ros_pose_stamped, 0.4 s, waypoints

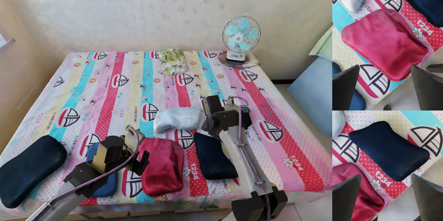R 349 -294 281, 46 -46 -76, -71 -71 -1, 83. L 275 54 264, 63 -56 -54, -65 -76 1, 85. Camera -58 -37 894, 68 -4 -73, -7 -100 -1
right_pose: {position: {x: 0.3489, y: -0.2937, z: 0.2806}, orientation: {x: 0.866, y: -0.359, z: 0.322, w: 0.130}}
right_gripper: {position: 0.0829}
left_pose: {position: {x: 0.2747, y: 0.0536, z: 0.2644}, orientation: {x: 0.823, y: -0.304, z: 0.448, w: 0.172}}
left_gripper: {position: 0.0852}

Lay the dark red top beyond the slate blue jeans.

right_pose: {position: {x: 0.3521, y: -0.2936, z: 0.2778}, orientation: {x: 0.863, y: -0.361, z: 0.323, w: 0.143}}
right_gripper: {position: 0.0837}
left_pose: {position: {x: 0.2808, y: 0.0504, z: 0.2535}, orientation: {x: 0.824, y: -0.307, z: 0.445, w: 0.172}}
left_gripper: {position: 0.0857}
